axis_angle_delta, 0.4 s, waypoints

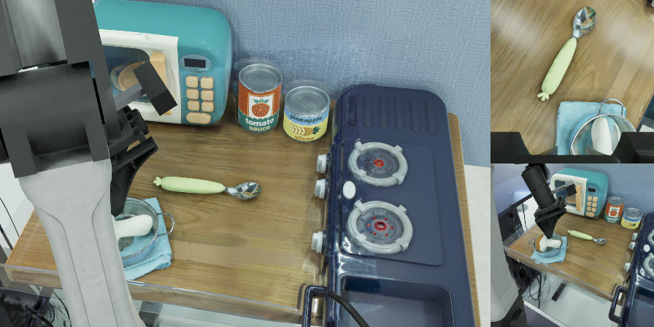R 301 130 38, 0 -40 -92, -83 -51 22, 36. Camera -179 -133 658, 68 12 -73, 17 -99 0

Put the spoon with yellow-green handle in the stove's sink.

position: 0.6 0.3 4.3; rotation: 0.54 -0.22 -0.81 1.1; gripper: 3.6
